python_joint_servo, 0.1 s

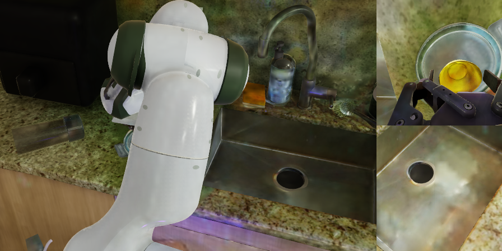R joints 48 33 27 -109 -31 145 40, 635 -186 170, 12 -10 -99, 61 79 0, 90. Camera -399 77 1032, 74 -27 -61, -34 -94 0
arm.servo_j([0.844, 0.572, 0.468, -1.910, -0.541, 2.525, 0.704])
arm.gripper.move(0.090)

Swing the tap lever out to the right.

arm.servo_j([0.851, 0.579, 0.467, -1.890, -0.540, 2.515, 0.701])
